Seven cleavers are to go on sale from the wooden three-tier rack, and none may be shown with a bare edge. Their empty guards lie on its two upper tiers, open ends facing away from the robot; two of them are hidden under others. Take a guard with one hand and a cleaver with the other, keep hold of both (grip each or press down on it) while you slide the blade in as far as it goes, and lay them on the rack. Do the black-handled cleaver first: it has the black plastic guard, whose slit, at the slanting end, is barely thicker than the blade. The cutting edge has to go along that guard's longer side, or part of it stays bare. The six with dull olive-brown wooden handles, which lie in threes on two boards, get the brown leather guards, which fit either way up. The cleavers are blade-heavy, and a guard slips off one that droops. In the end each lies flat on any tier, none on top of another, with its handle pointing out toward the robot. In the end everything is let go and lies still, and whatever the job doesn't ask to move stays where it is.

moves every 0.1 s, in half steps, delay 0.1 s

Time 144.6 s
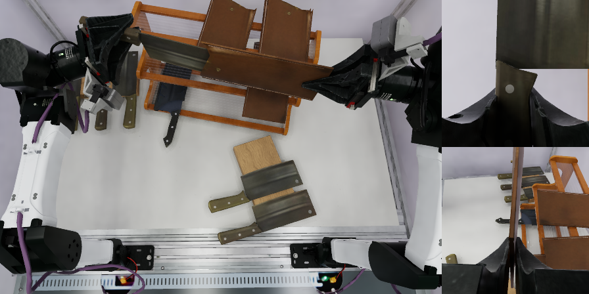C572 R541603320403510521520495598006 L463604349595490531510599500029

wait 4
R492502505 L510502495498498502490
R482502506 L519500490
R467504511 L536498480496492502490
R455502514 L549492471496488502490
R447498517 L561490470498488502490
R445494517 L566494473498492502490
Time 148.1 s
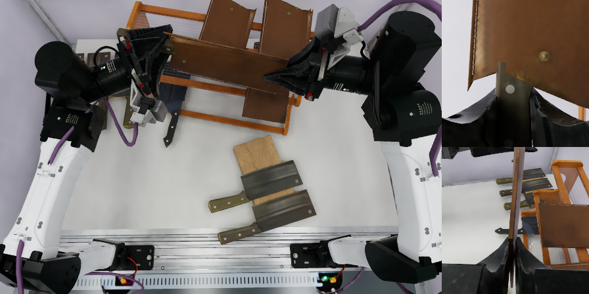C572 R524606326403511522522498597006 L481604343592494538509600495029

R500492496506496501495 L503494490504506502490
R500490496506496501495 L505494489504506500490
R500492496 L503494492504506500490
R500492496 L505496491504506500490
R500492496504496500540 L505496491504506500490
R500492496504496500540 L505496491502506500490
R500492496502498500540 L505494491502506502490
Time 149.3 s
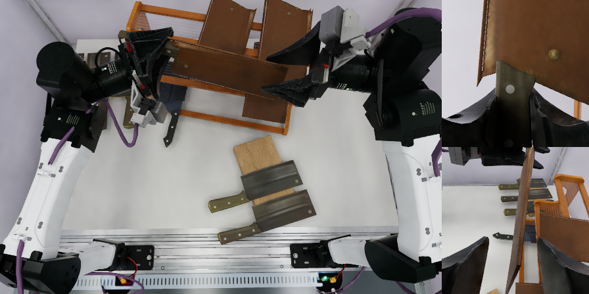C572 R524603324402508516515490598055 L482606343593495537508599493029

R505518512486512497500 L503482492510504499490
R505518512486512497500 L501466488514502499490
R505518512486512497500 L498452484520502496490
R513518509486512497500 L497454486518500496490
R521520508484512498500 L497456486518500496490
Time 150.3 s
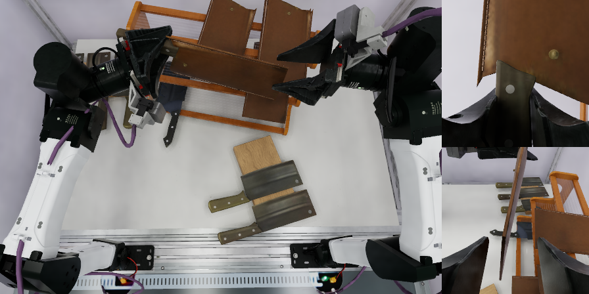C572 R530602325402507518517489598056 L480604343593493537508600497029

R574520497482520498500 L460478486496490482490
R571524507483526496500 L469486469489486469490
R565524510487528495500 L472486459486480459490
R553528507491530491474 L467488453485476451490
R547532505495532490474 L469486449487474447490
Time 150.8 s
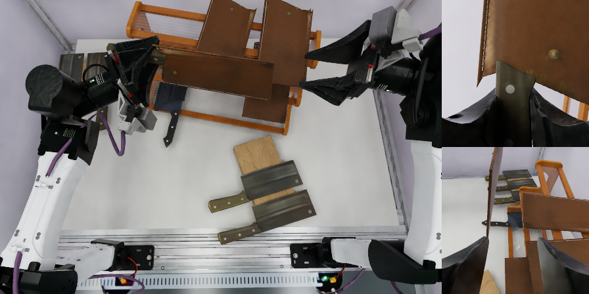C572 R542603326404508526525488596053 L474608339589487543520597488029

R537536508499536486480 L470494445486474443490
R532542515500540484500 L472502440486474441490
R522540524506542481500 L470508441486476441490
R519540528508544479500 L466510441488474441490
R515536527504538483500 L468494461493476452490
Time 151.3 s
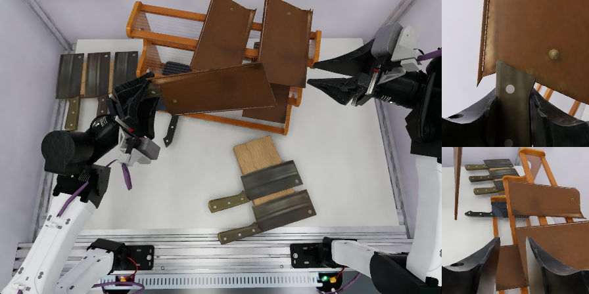C572 R546606326409512539536477591030 L472618325578472556548584476029

R511534527506538481500 L466500463494476454490
R511536527508540481500 L464504463492476455490
R510536525506536483500 L467510467492478459490
R508536523508538483500 L468520463488478459490
R511532527512540481500 L466520463488478459490
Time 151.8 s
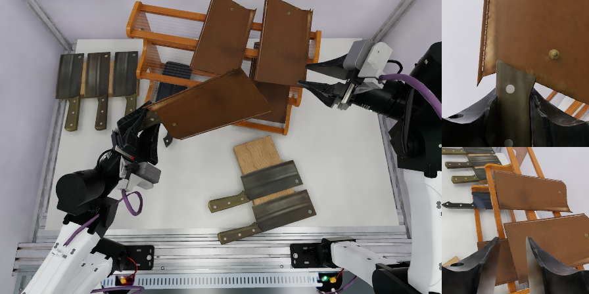C572 R543609328414516549542465584030 L470627316567465566565571472029

R509532525510538483500 L467518467488478461490
R507532525510538481500 L465528467484478463490
R511532529512540481500 L465534469480476464490
R513532527512540483500 L467540475479478468490
R510532525514540483500 L470554477473478470490
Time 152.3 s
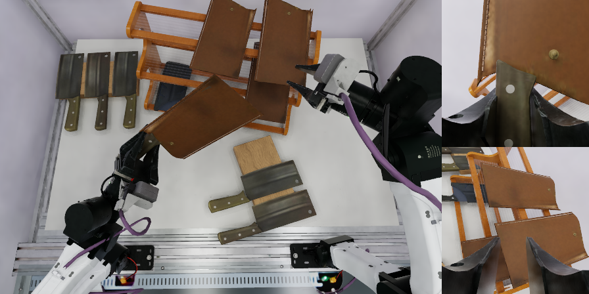C572 R537613329421518558544452576030 L467636306555463575578555470029

R513530527516542482500 L468562481469478473490
R512524525516540482500 L470562485469478475490
R512524525516542482500 L472570483467480475490
R515524527516542482500 L474572484466478477490
R516522523517542484500 L476568484468480477490
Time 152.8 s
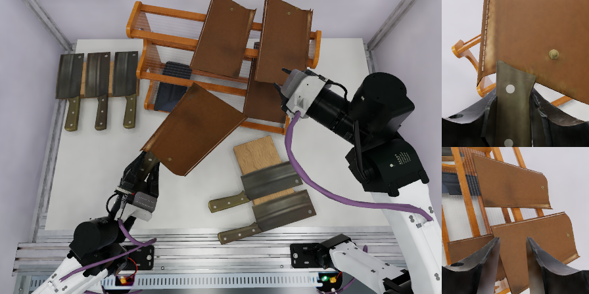C572 R532617330427519566545440567030 L465649301546471584585541468029

R518522522519542484500 L478572484466480479490
R518520520521542484500 L478574484464480479490
R520516518519542484500 L481568486466482481490
R518514518521542484500 L485574485464482483490
R518512518521542486500 L485580485462480484490
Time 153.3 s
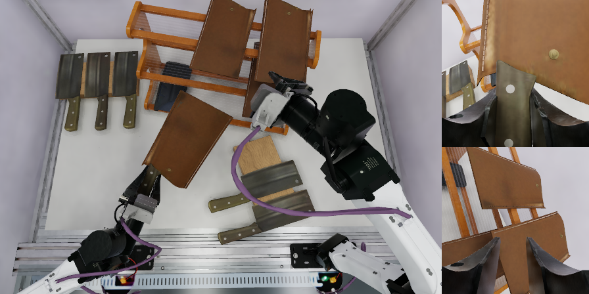C572 R526621331437518575543427553030 L462666296536488593591525468029

R520518520519540486500 L488572485466482483490
R518524518517542486500 L492580483462480486490
R516526521519542484500 L492584483460478486490
R514528521515540486500 L492572485467478487490
R512534521515540485500 L498576484463476488490
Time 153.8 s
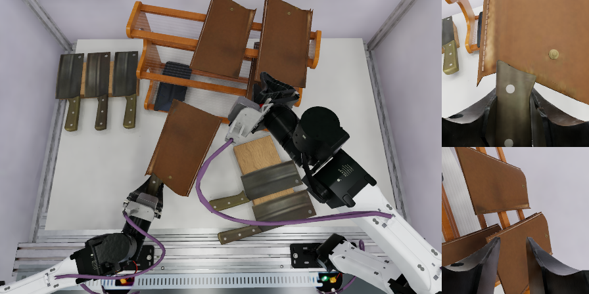C572 R521623331445512582541418539030 L461679292529505596595513471029

R514532519515542485500 L502576484460474486490
R517526514513538489500 L503558488469476487490
R515528513513538487500 L519542492468476485490
R517526512515540486500 L538518498472474477490
R517526510513540487500 L563492510477476472490
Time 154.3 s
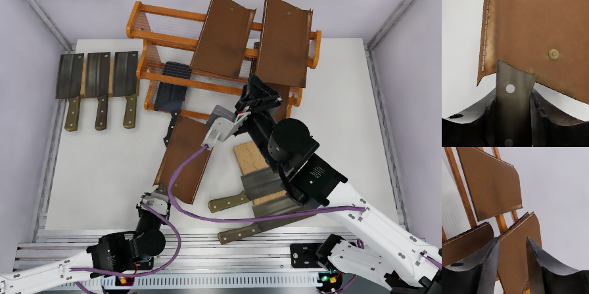C572 R516626332454507589535410525030 L463700287519532593597508477029

R517530508511536489500 L576478519483480472490
R525526508507534491500 L574476521488486475490
R531520507506532495500 L562468520495488474490
R531518505502528498500 L559460524500490478490
R528522503500526498500 L549462527502490482490
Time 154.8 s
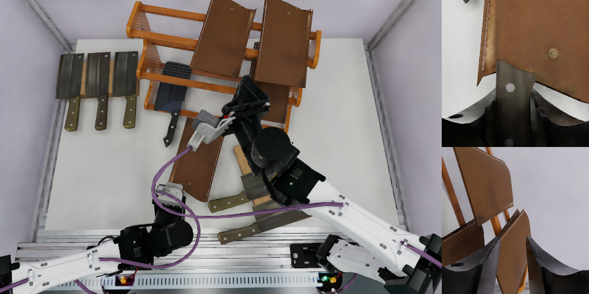C572 R514627332461502592531406515030 L472702287517543589598501481029

R528528503498524498500 L545464528505492485490
R526532503496522498500 L539464526505492487490
R526532503496522498500 L537464525507492487490
R524532504494520499500 L537462527507492487490
R524532502494520499500 L537462527507492487490
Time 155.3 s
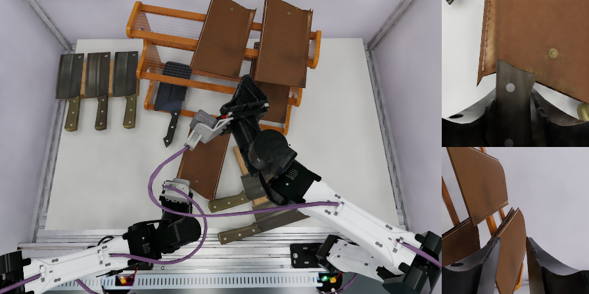C572 R513626332464499593531405511030 L477702288518546587598497482029

R524532502494520499500 L535464527507492489490
R524532502494520499500 L531464525507492489490
R524532504494520499500 L524464524507492491490
R526534503492518499500 L520464522509492491490
R526534503492518499500 L516466523509490491490
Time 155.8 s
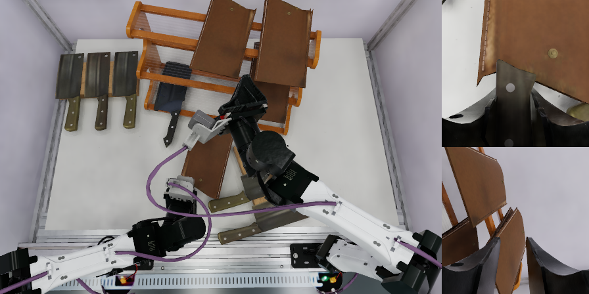C572 R513626332465499593530405510030 L480702289518547586598495482029

R526532501492518499500 L516466523509490493490
R526532501492518499500 L514468523509490493490
R526532501492518499500 L514466523509492493490
R526532501492518499500 L514466523509492493490
R526532503492518499500 L514466521509492493490
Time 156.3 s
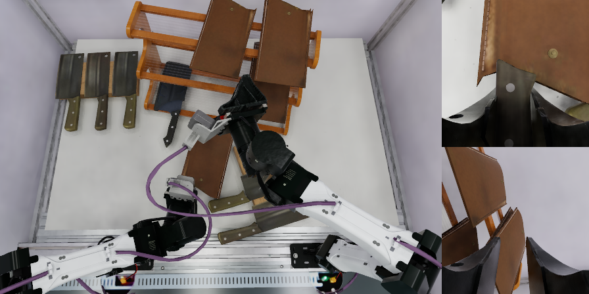C572 R513627332465499594530405510030 L480702289518547586598495482029

R524530502492516501500 L514466521509492493490
R522522502494514501500 L514466521509492493490
R518516502494512503500 L514466521509492493490
R516514502496512502500 L514466521509492493490
R516514502496510502500 L514466521509492493490
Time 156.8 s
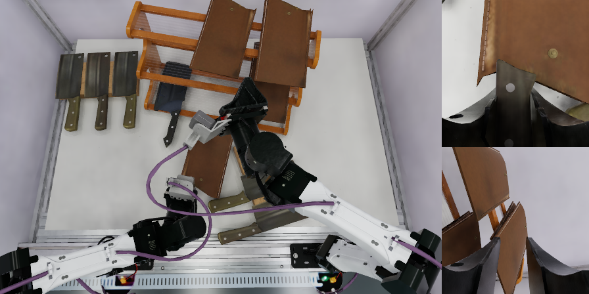C572 R514629332468500595529405510030 L480702289518547586598495482029

R516514502496510502500 L512468521509492493490
R514512503496510502500 L506478516510492495490
R514510503496510502500 L497488512508494499490
R514510503496510504500 L493494509506494503490
R514510503496510504500 L491496507506494503490
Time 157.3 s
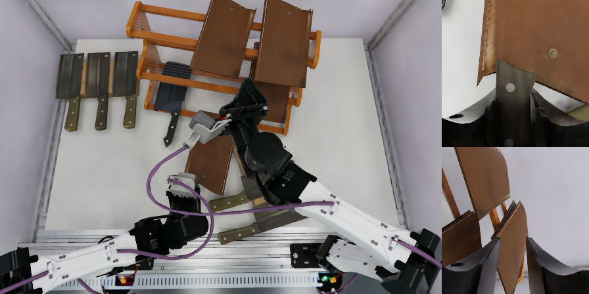C572 R514629332468501595529405510030 L483698291520544587598490483029

R514510503496510504500 L491496507504494504490
R514510503496510504500 L491494507506494503490
R514510503496510504500 L491494507506494503490
R512508501496508502500 L491494507506494503490
R510506501498506502500 L491494507506494503490
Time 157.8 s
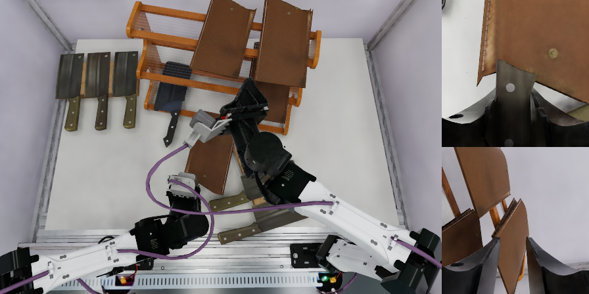C572 R515630332471501596530405510030 L483699291519544587598491483029

R506506499 L491494507504494504490
R504504500 L492496505504496504490
L494496505
L496498502
L496498502
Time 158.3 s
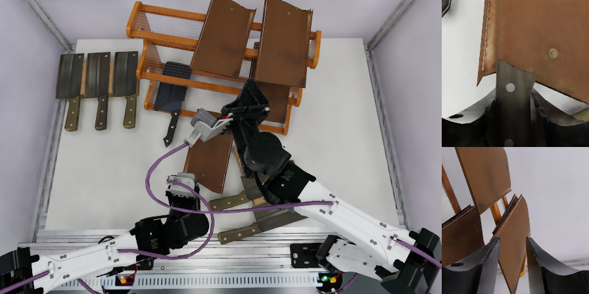C572 R516630332472502596530405510030 L482698292517543588598492485029

L496498502
L496498502
L496498502
L496498502
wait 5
L501512526494498501490
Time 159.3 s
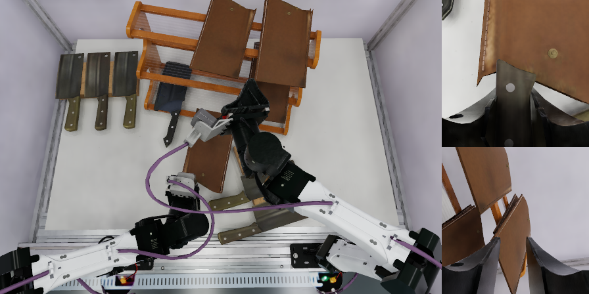C572 R516631332472502596530405510030 L482698292517543589599493485029

L499526554488496503490
L503528554486498501490
L519522552488506499490
L537510545491514495490
L550498555495518490490
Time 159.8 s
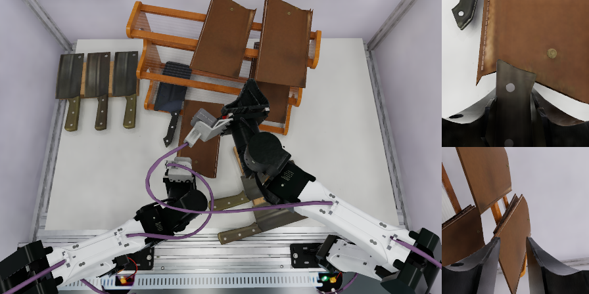C572 R516631332472502596530405510030 L477702302506546588600497495029

L549494568495516490490
L547498570493516491490
L549500570491516491490
L551502573489518491490
L552502577489518491490
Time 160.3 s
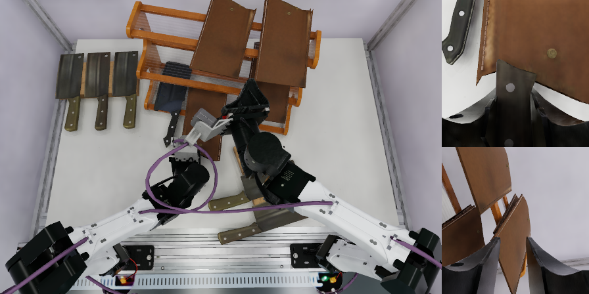C572 R516631332472502596530405510030 L480702318505549587600498496029

L550500563491518491490
L551498565491518489490
L553496567493520489490
L550496559493518489490
L546498564493518491490
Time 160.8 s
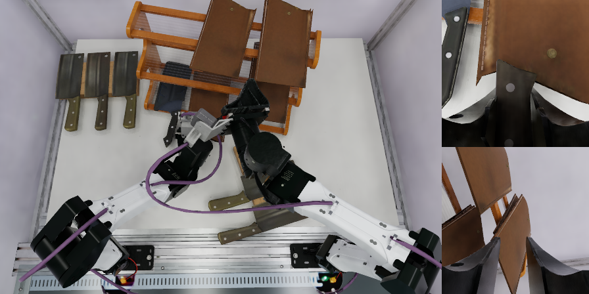C572 R516631332472502596530405510030 L484703333505553585600498496029

L546502564495518490490
L543502546495518490490
L540510540493518491490
L540514534493518491490
L543520532493518491490
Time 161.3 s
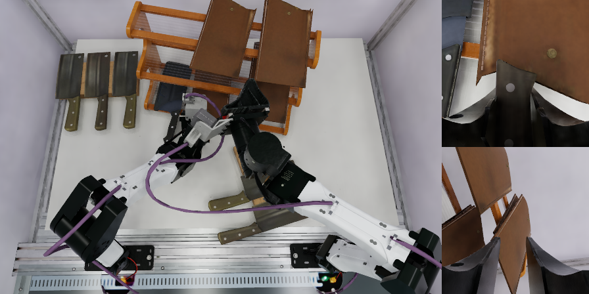C572 R516631332472502596530405510030 L485704344505554584600498495029

L541528528491516491490
L537538512489516491490
L536536502487516489490
L536524496491516489490
L534518497491516487490
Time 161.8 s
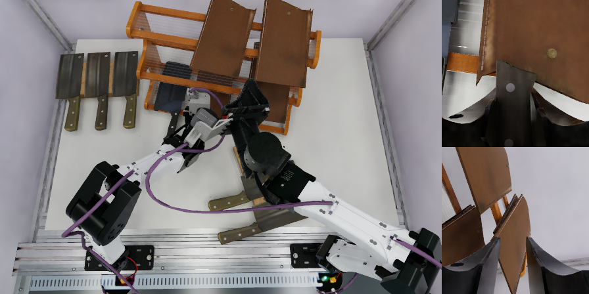C572 R516631332472502596530405510030 L486712348504558581600500495029

L534512497493514487490
L534514499493514487490
L532512497493514487490
L531512491491514489490
L527516485489514489490
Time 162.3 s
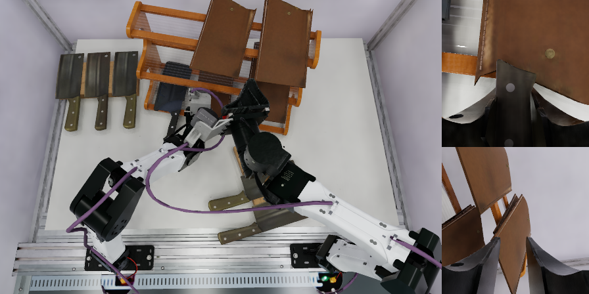C572 R516631332472502596530405510030 L487714348505559580600500494029

L526520479487514491490
L524520480487514491490
L524520480487514491490
L524520480487514491490
L524520480487514491490
L526520479487514491490
L524520480487514491490
L524520480487512493490
L522520480487512495490
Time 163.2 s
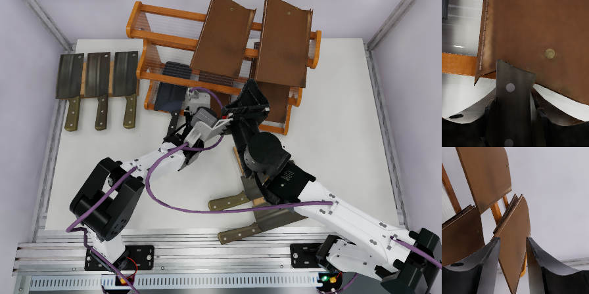C572 R516631332472502596530405510030 L487714348506560580600498494029

L522518480487512495490
L522518480488512497490
L522518480490512497490
L522520480490512497490
L520520480489512495490
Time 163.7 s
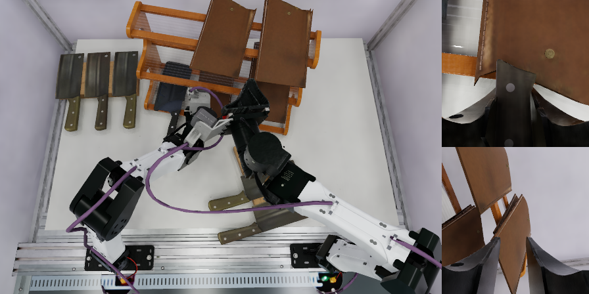C572 R516631332472502596530405510030 L487714348506560580600497494029

L520520480489512495490
L520520480490512497490
L522520480490512497490
L522520480490512497490
L520520480490512497490
L520520480490512497490
L520520480490512497490
L520520480490512497490
L520520480489512495490
L516520482490512497490
L514518483490510497490
L512518483490510499490
L512518483490510499490
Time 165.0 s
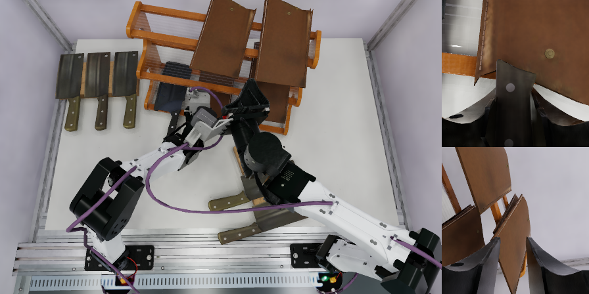C572 R516630332472502596530405510030 L487714348507560579600496494029

L513518485490510499490
L513518485490510499490
L513518485490510499490
L510518483490510499490
L510518483492510499490
L508518483492508501490
L508518483492508501490
L508518483492508501490
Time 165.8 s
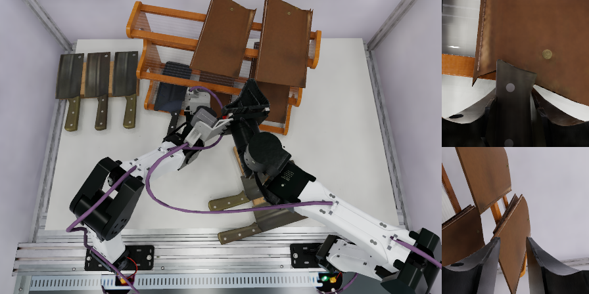C572 R516630332472502596530405510030 L488714348508561579600495493029

R503500492 L505514487494506501523
R509500485 L503508492496504500523
R515500472 L501504490496502502522
R519500464500502500500 L493498491498496504500
R522502456502502498500 L490484479
R526506453 L487468467
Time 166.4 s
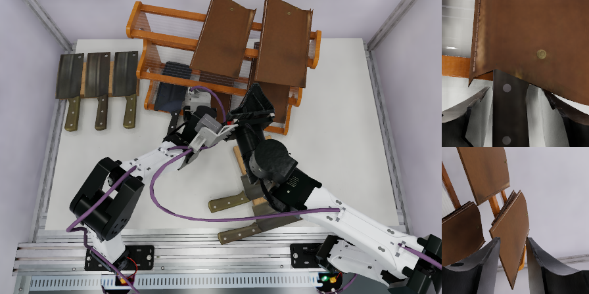C572 R519630328472501596531406510030 L489714348510561579599494492051

R527512451501506494500 L485446447
R529510451501506494500 L481424432
R521508466501506494500 L478438438
R521510468501506494500 L469456427497494506500
R521512470501508492500 L460480416489494511500
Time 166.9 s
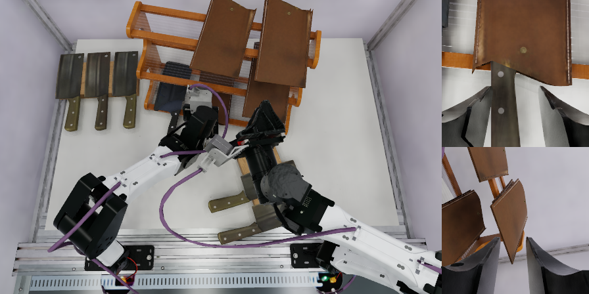C572 R524630319473499596532406508030 L491700344513557581599491490051

R517518470501506492500 L457502412485494514500
R519518466501506492500 L459494406487494513500
R521518466501508492500 L458486402489494511500
R515516472501508492500 L457498412489494513500
R515520472501508490500 L438498426489492513509
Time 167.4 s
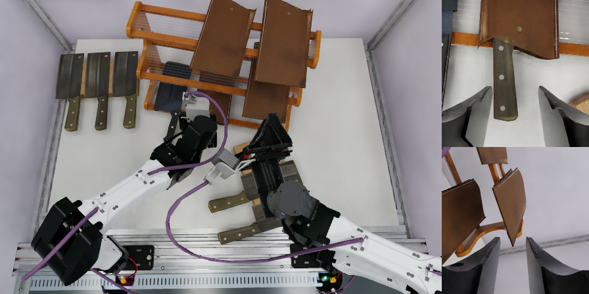C572 R528632312476498597531405506030 L490691333514557581599491489051

R517526472503510490500 L420502440491490515509
R515538470501512486500 L393508454490488517507
R513540473501514486500 L380508468492490517500
R508528483501512488500 L394514482492490517500
R507530489501512490500 L397524490492494519500
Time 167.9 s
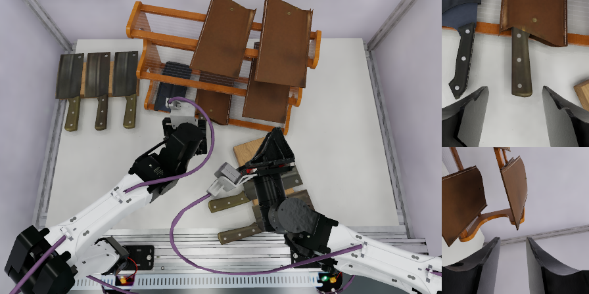C572 R530637306480498598528404504030 L480683327511556582599490493059

R503532492501512488500 L406532489490500519500
R499538492501512488500 L405536491488502519500
R493542493498512484500 L398528500490500517500
R491546495498512484500 L402522504493502515500
R491546495498512484500 L404526505493502513500
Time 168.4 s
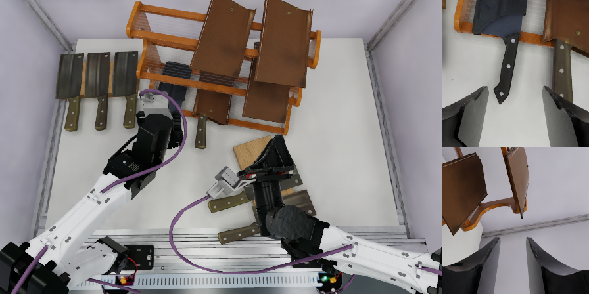C572 R532641304487497599526404501030 L463681332504555583600495499059

R494536497499508486500 L431530495491504511500
R494536497499508486500 L436528500493506511500
R492536497499508486500 L436526504495506511500
R490544497498510484500 L421524512497504510500
R488542499496508482500 L430524505497502508500
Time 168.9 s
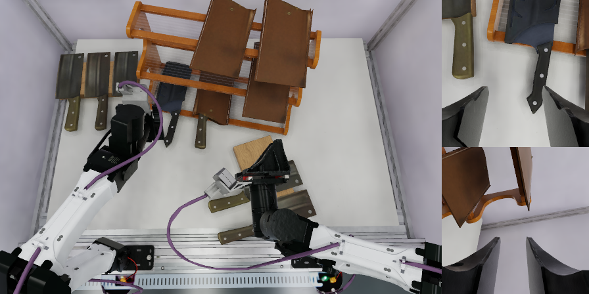C572 R532646303493497600524403499030 L449681336501555583600498500059

R490540499496508482500 L436526506497504508500
R492538499496508484500 L438530508497508508500
R490546499496510484500 L425532515497506508500
R488544499496506482500 L437536510495504507500
R490542499496508482500 L443540512493506507500
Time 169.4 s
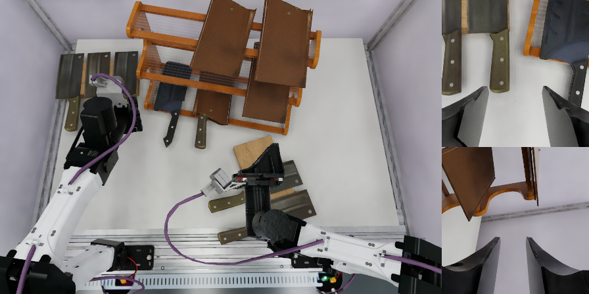C572 R531652303498498600520402498030 L433679342496552586600501504059

R492540501498508484500 L447538515494508505500
R490544501498508484500 L430532523497506506500
R490542501496506482500 L441524518496504504500
R490538501496506484500 L444516524500504504500
R492536503497508486500 L447508529502508504500
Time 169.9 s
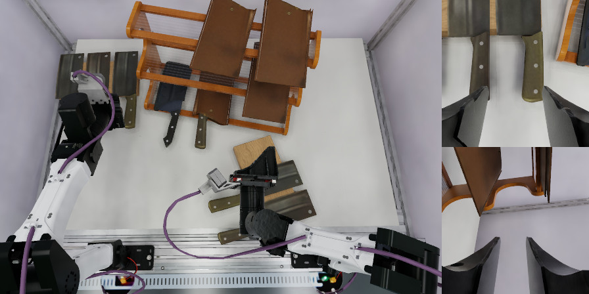C572 R531658303503499600516401498030 L420684345494553584600503505059

R490544503496508484500 L429506537504506504500
R490540503496506482500 L440510526502504504500
R492536505496506482500 L444514526502506504500
R495536507496506484500 L448516525502508504500
R493542509496508482500 L431514535504506504500
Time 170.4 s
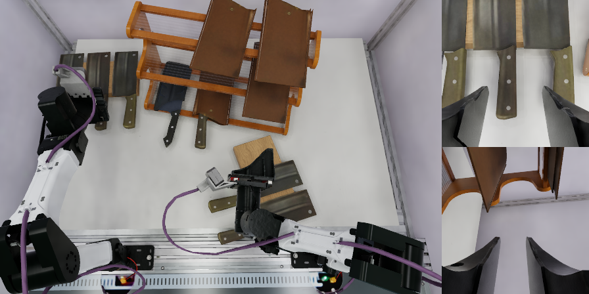C572 R531662303508499600513401498030 L408684351493551586600504506059

R493538509496506482500 L442516524
R495536511496506482500 L442518524
R497534514496508484500 L446518525502508502500
R498536518496508484500 L437518532502508502500
R496540524496510482500 L423528530502504502500
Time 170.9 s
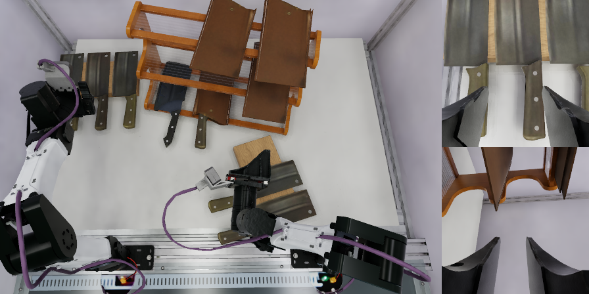C572 R530667304512499599510400498030 L395685357492548587600505506059

R497538526496508484500 L424536528
R494528525497506488500 L446530521500506502500
R493522531499506490500 L456534518498506500500
R491518535499504490500 L467534513498508500500
R490518537499502490500 L473532513498508498500
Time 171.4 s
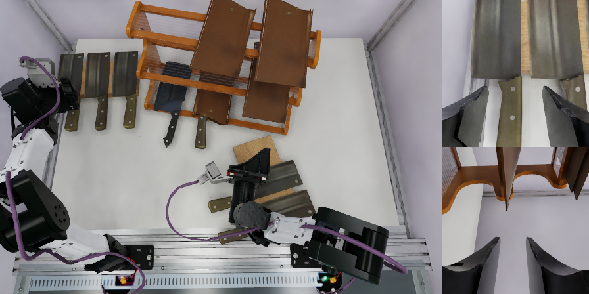C572 R531673308517500599506400499030 L381690363491548587600505508059

R490514539497500488500 L482540506496506498500
R486508540499496490500 L496542498494506497500
R482506542499494490500 L504540496492506497500
R482510538497492490500 L506536495494504497500
R479512534497492488500 L505534493494504497500
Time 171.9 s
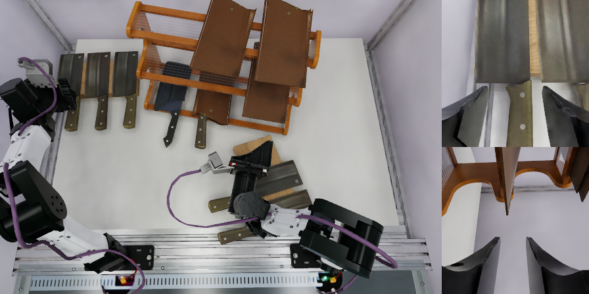C572 R534673313521499598505400498030 L378695364492549587600505507059

R477512532497490490500 L505534493494504497500
R479512532497492490500 L505534493492504497500
R479514534495492490500 L505538491491504495500
R479516530495492488500 L507534491492504497500
R478516524495492488500 L507528491494504497500
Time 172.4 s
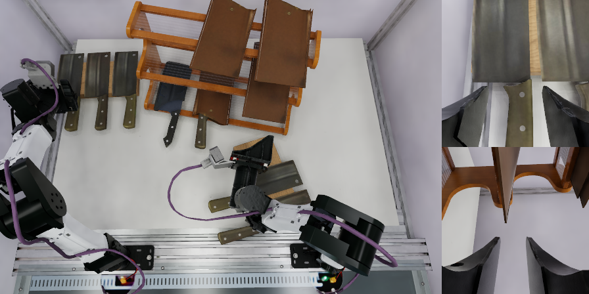C572 R534673317521499598505400498030 L378698365492550586600504506059

R478516518495492490500 L505522491494504497500
R477516516495494490500 L505522491494504497500
R479516514495494490500 L505522491496504496500
R479514514495494490500 L505522491494504497500
R481516514495494490500 L507522491494504497500
